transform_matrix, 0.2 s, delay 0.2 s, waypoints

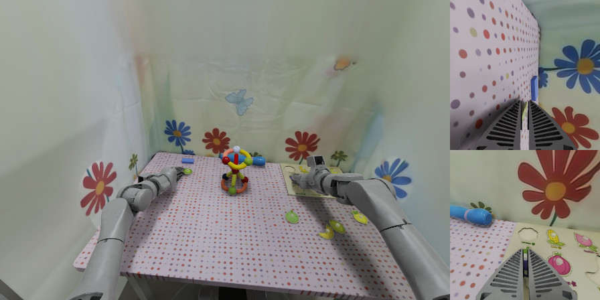R 536 -305 25, 82 8 -57, 10 -100 0, 7. L 578 238 20, 89 -21 -41, 39 -9 91, 12. Base. Camera -116 25 587, 84 0 -54, 0 -100 0
right matrix: 0.571 0.097 0.815 0.536 0.057 -0.995 0.079 -0.305 0.819 0.001 -0.574 0.025; gripper: 0.007
left matrix: 0.234 0.394 0.889 0.578 0.972 -0.095 -0.214 0.238 0.000 0.914 -0.405 0.020; gripper: 0.012
base: 0.000 0.000 0.000

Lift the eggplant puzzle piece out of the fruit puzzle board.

right matrix: 0.571 0.099 0.815 0.536 0.062 -0.995 0.078 -0.303 0.819 0.006 -0.574 0.027; gripper: 0.000
left matrix: 0.245 0.395 0.885 0.576 0.969 -0.099 -0.224 0.240 0.000 0.913 -0.407 0.022
base: -0.001 0.000 0.000
